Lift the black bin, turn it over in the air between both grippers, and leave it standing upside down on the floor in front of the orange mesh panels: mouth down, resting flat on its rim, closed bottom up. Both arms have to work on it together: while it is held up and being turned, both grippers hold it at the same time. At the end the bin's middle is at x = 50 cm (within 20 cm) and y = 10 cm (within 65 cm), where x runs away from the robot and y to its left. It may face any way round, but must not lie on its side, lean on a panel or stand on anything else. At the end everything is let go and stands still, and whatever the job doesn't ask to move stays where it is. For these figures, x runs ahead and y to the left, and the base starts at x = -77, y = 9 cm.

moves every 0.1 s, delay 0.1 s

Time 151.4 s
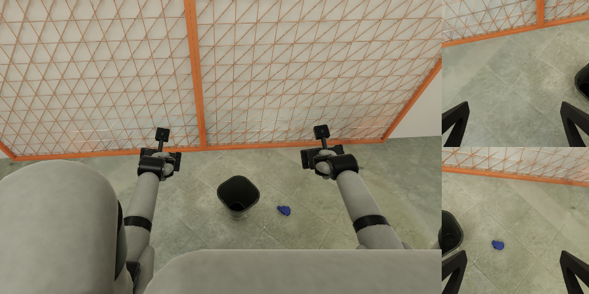C547 R585655388515565574597478499089e572602271 L441657388487567573598520499089e453603271

B519504496
B519504496
B519504496
B519504497
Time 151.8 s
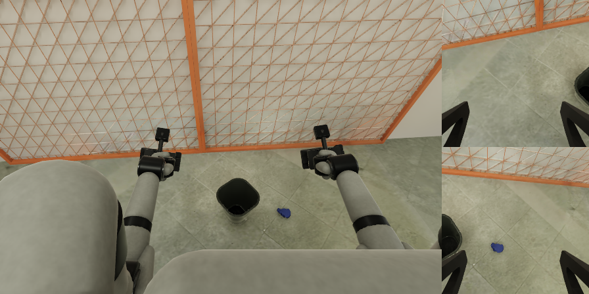C547 R585655388515565574597478499089e572602271 L441657388487567573598520499089e453603271

B519503496
B519503496
B519504496
B519504496
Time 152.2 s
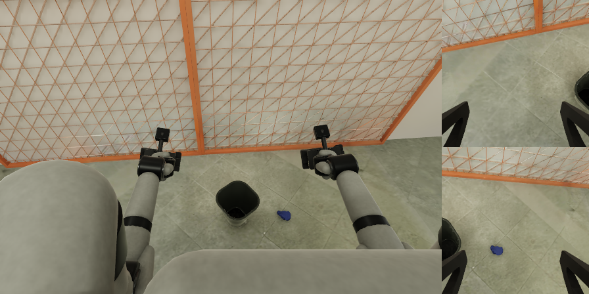C547 R585655388515565574597478499089e572602271 L441657388487567573598520499089e453603271

B519504496
B519504497
B519504496
B518504496
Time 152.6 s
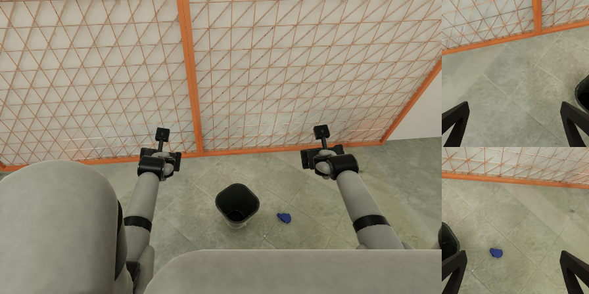C547 R585655388515565574597478499089e572602271 L441657388487567573598520499089e453603271

B518504496
B518504496
B519504496
B519504496
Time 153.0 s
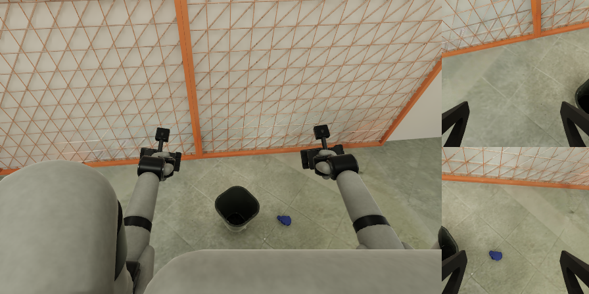C547 R585655388515565574597478499089e572602271 L441657388487567573598520499089e453603271

B519503497
B519503497
B519503496
B519504496
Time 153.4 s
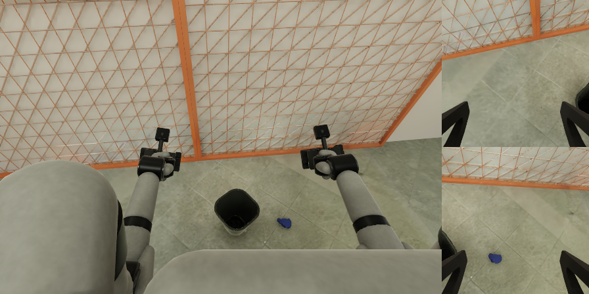C547 R585655388515565574597478499089e572602271 L441657388487567573598520499089e453603271

B519504496
B519504496
B519504496
B519504496
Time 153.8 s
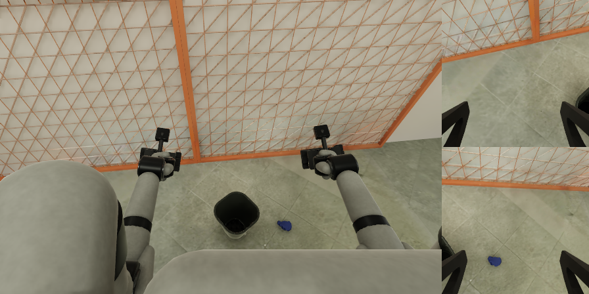C547 R585655388515565574597478499089e572602271 L441657388487567573598520499089e453603271

B519504496
B519504497
B519504497
B519503496
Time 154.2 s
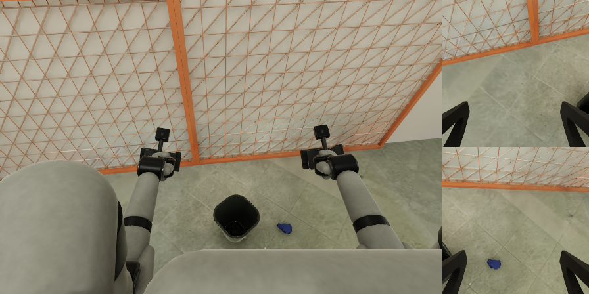C547 R585655388515565574597478499089e572602271 L441657388487567573598520499089e453603271

B519503496
B519503496
B519503496
B518503496
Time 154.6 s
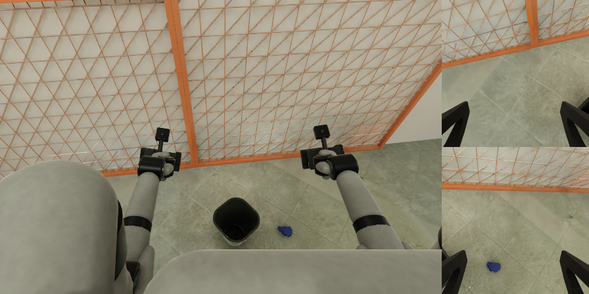C547 R585655388515565574597478499089e572602271 L441657388487567573598520499089e453603271

B518503496
B519503496
B519503496
B519503496
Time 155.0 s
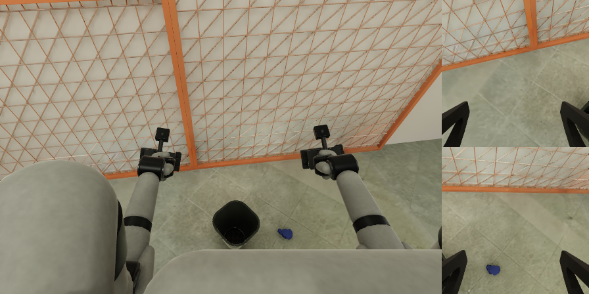C547 R585655388515565574597478499089e572602271 L441657388487567573598520499089e453603271

B519503496
B519503496
B519503496
B519503497
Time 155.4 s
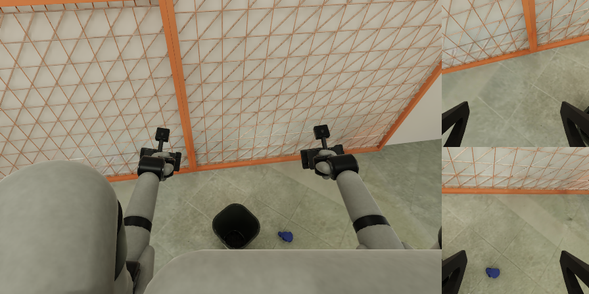C547 R585655388515565574597478499089e572602271 L441657388487567573598520499089e453603271

B519503496
B519503496
B519503496
B519502496
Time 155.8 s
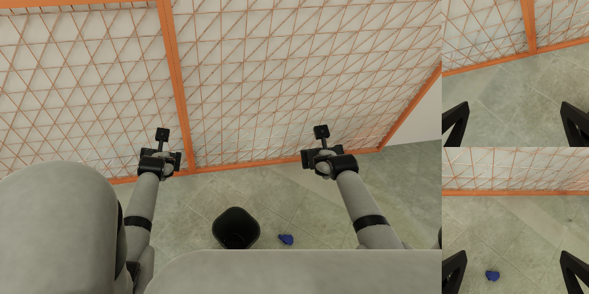C547 R585655388515565574597478499089e572602271 L441657388487567573598520499089e453603271

B519502496
B519502497
B519502497
B519502496
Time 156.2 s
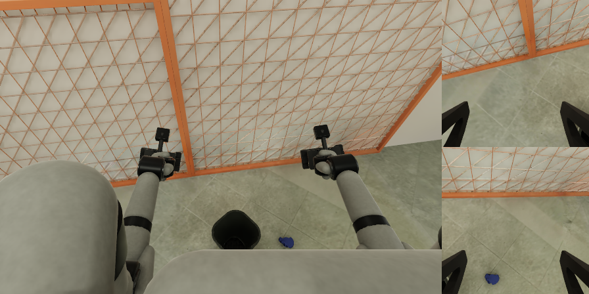C547 R585655388515565574597478499089e572602271 L441657388487567573598520499089e453603271

B519502496
B519502496
B519502496
B519502496
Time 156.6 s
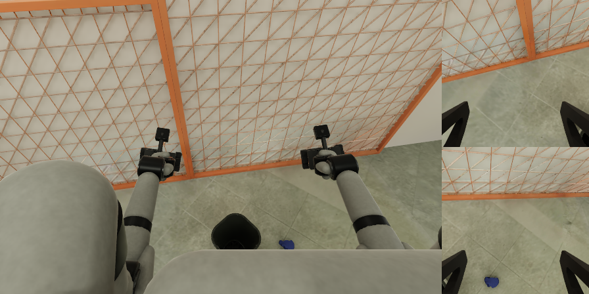C547 R585655388515565574597478499089e572602271 L441657388487567573598520499089e453603271

B519502496
B520502496
B520502496
B520502496
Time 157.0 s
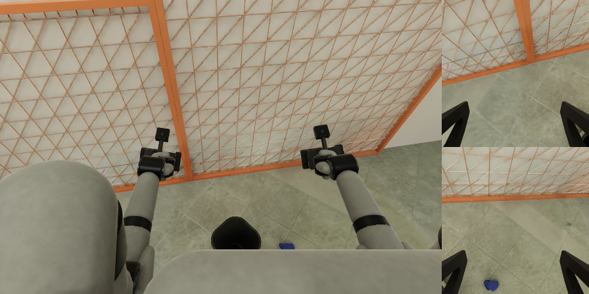C547 R585655388515565574597478499089e572602271 L441657388487567573598520499089e453603271

B519502496
B519502496
B519502497
B519502497
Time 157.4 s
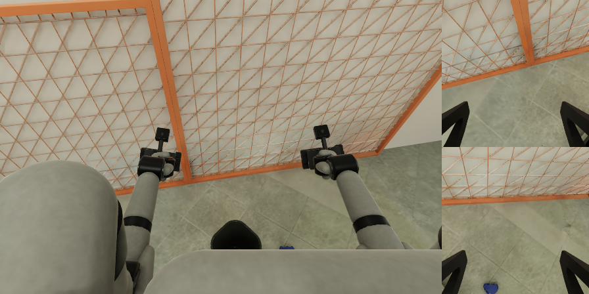C547 R585655388515565574597478499089e572602271 L441657388487567573598520499089e453603271

B519502496
B519502496
B519502496
B519502496
